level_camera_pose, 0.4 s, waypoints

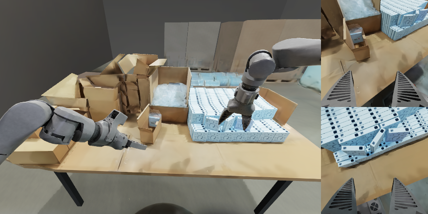R 368 420 530, 9 97 23, 92 0 -38, 106. L -123 460 452, 38 74 55, 82 0 -57, 118. Base. Camera 649, 0 51 86, 100 0 0
R592605383509597523592500462106 L469615363538574555582500443118 B500500500

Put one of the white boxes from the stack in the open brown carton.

B519507500
